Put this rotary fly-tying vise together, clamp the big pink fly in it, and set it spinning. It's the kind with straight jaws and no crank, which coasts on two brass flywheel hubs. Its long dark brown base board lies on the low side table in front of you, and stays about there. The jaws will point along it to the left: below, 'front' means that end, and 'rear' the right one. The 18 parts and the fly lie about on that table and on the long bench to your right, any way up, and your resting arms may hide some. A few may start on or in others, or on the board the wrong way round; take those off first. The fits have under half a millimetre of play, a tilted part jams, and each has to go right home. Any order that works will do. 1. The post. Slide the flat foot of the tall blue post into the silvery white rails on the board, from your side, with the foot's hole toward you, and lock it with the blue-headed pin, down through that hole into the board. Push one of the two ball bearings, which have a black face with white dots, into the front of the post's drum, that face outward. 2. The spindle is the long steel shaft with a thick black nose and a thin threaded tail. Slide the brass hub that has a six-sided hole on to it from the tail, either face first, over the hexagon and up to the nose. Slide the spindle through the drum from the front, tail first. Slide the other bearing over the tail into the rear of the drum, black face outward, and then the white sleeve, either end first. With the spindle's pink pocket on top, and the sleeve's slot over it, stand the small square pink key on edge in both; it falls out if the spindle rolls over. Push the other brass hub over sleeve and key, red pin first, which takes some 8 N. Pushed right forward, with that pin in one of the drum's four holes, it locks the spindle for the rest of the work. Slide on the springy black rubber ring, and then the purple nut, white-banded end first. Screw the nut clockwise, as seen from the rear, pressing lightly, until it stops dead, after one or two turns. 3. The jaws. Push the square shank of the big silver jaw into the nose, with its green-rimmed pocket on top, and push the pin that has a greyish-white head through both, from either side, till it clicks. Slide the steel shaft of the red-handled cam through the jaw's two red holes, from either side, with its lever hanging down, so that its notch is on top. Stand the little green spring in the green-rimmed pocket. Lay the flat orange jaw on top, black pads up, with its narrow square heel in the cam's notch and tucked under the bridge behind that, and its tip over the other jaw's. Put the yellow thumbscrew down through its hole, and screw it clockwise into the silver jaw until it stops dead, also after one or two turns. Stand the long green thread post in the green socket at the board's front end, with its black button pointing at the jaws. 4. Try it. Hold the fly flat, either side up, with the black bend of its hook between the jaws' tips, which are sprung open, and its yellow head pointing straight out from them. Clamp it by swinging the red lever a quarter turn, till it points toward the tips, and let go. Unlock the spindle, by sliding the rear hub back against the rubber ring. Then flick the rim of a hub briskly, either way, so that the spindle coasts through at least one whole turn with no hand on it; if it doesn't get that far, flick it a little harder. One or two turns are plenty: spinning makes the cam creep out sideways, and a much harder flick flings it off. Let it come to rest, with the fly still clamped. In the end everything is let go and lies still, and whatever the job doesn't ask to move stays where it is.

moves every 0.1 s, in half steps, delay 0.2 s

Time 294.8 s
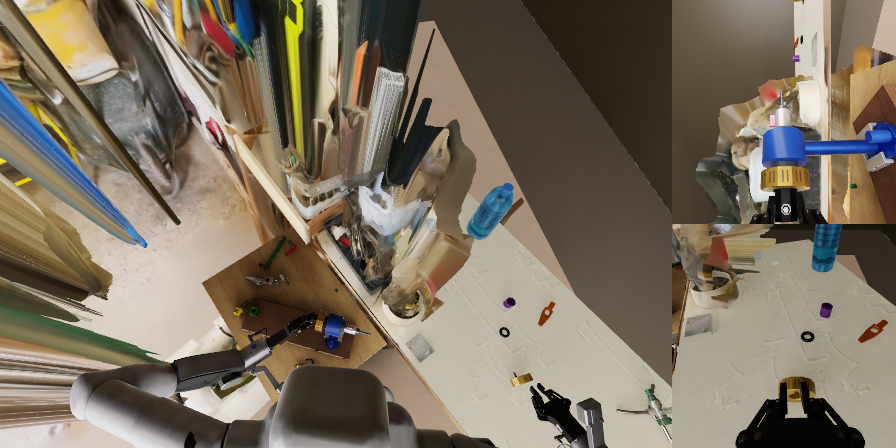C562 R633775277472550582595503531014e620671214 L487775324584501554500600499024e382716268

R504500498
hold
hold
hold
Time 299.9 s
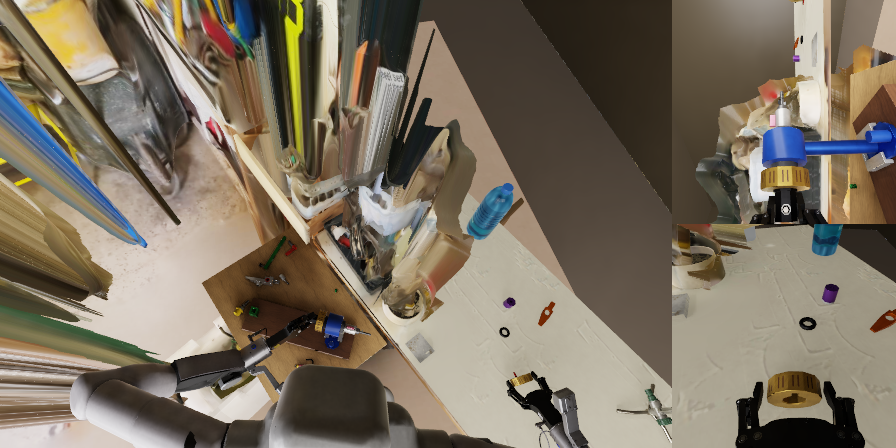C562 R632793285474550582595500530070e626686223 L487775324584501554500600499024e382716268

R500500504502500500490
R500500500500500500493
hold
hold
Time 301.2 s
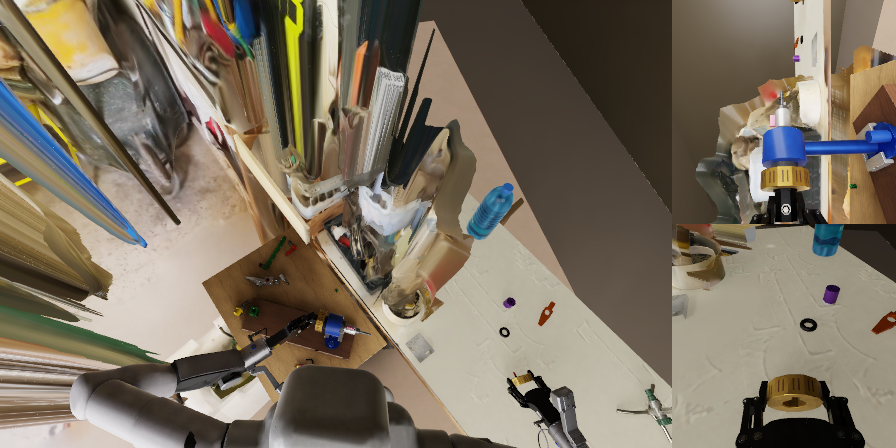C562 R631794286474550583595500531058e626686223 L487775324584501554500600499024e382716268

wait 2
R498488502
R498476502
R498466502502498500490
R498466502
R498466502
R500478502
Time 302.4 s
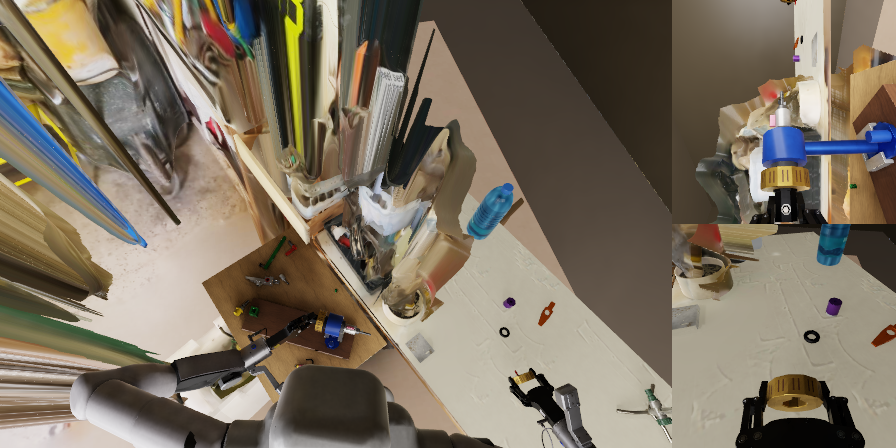C562 R629786286471550581594500534058e624680217 L487775324584501554500600499024e382716268

R474490509500492502490
R472492507500492500490
R472490507502492500490
R478492507
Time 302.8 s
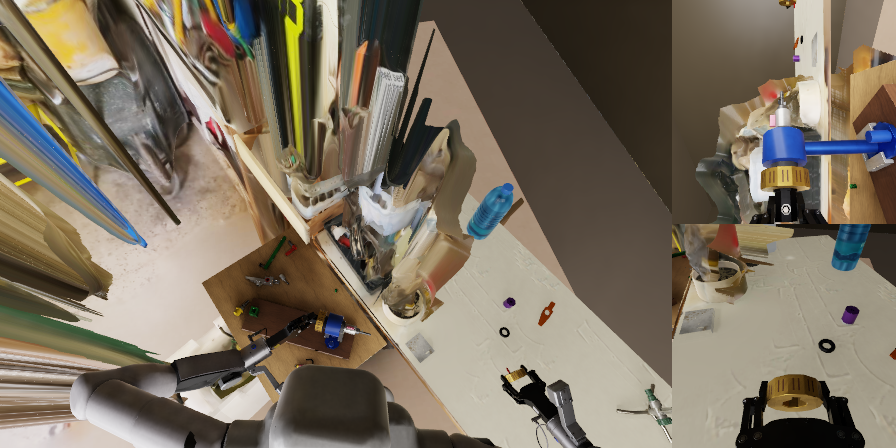C562 R623785288466550579592501539058e623679217 L487775324584501554500600499024e382716268

R478494507500494500490
R474496507500492500490
R472494509502492500490
R472494509502492500490
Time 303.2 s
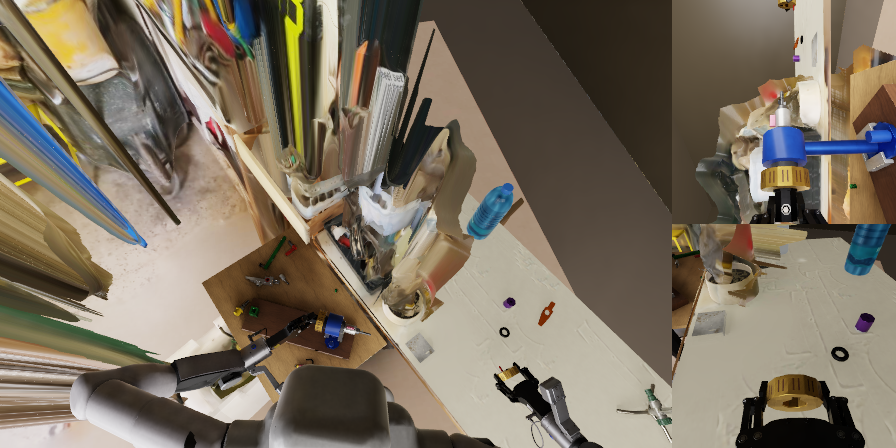C562 R618784289462550578590501544058e623678216 L487775324584501554500600499024e382716268

R472494509500492500490
R472494509500492500490
R472494509502492500490
R472494507502492500490
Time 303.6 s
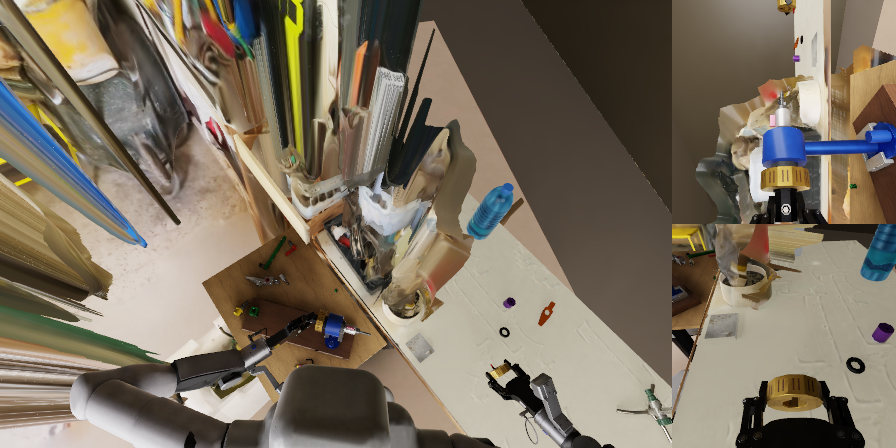C562 R612784290457550575587501549058e623678216 L487775324584501554500600499024e382716268

R472494507500492502490
R472494509500492502490
R472494509500492500490
R470494510502492500490
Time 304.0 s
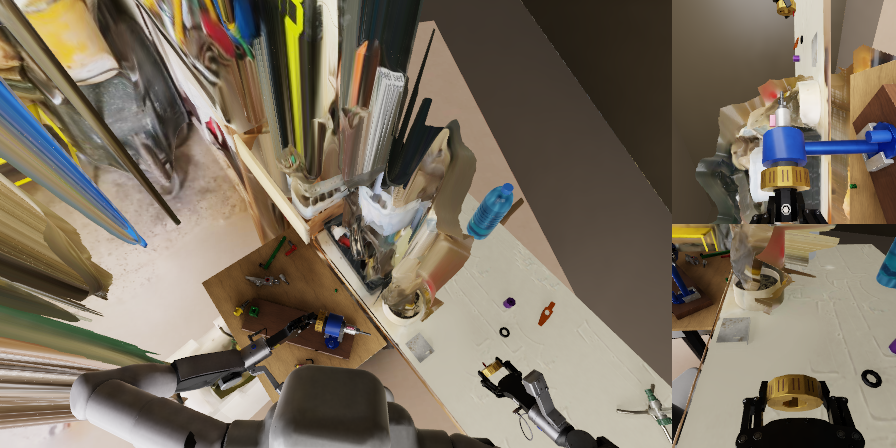C562 R606783292453550572584501554058e623677216 L487775324584501554500600499024e382716268

R470494510502492500490
R470494510500492500490
R469494512502492502490
R470494510502492502490e505498514
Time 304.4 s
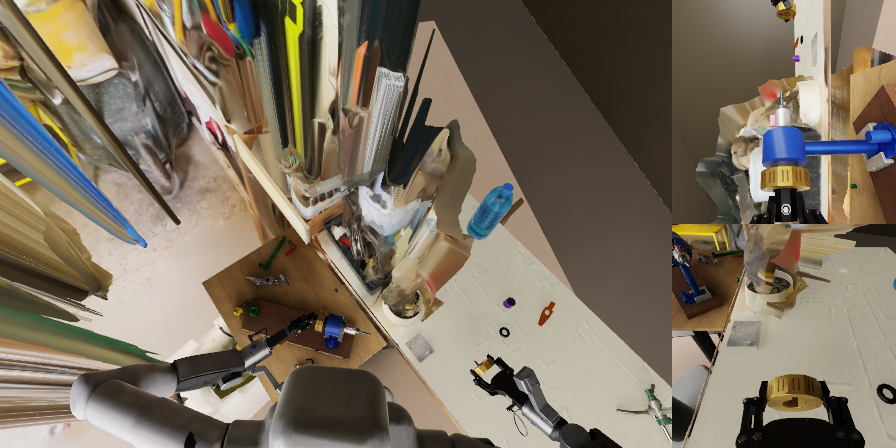C562 R601783293449551569581501559058e623677216 L487775324584501554500600499024e382716268

R470494510502492502490e505496516
R468494508500490500490
R466496508500490500490
R468494510502492502490
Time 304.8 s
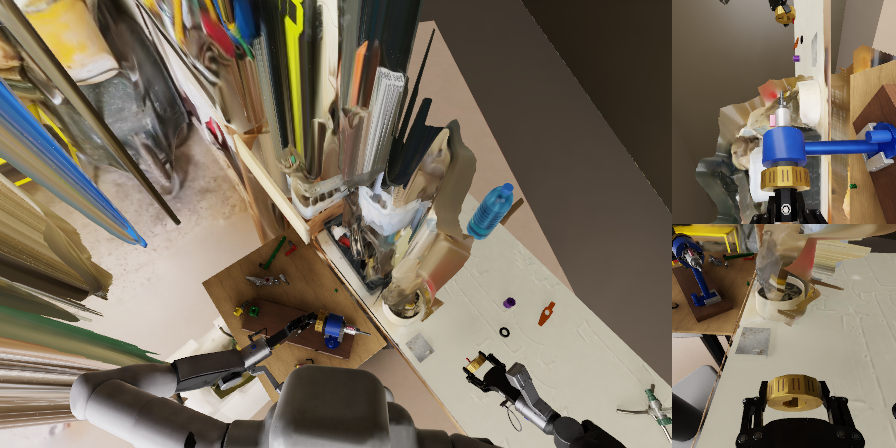C562 R595782294445550566577501564058e623677218 L487775324584501554500600499024e382716268

R468494510500492502490
R468494510500492502490
R467492512502490502490
R468494510502490500490
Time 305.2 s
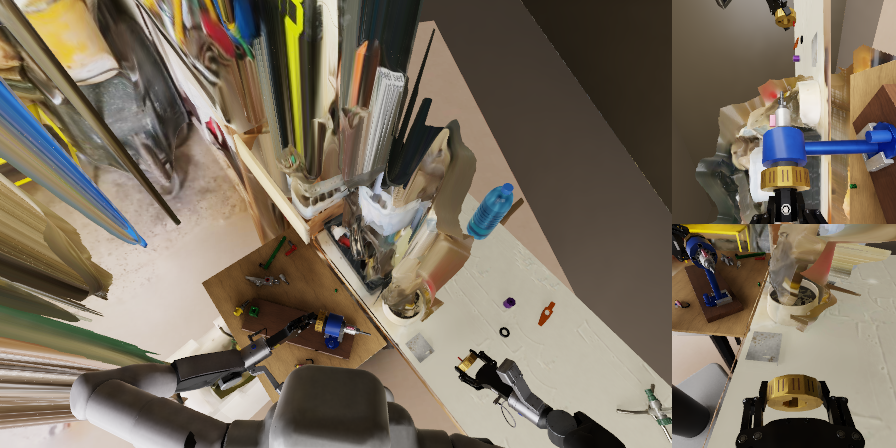C562 R589782296441551563573501568058e623677219 L487775324584501554500600499024e382716268

R469494512502492500490
R469494512502492502490
R467492512502490502490
R467492512502490502490
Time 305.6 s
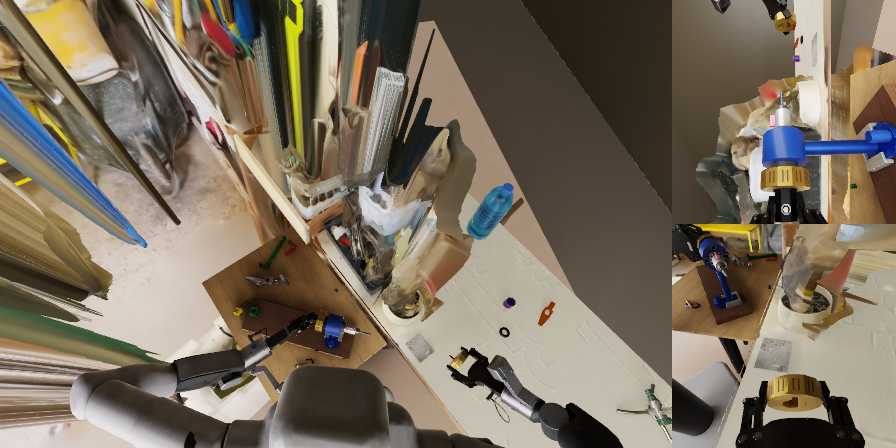C562 R584781297437551559569501572058e624678219 L487775324584501554500600499024e382716268

R467492512502492502490
R466492510500492502490
R467492512502490502490
R469492512502490502490
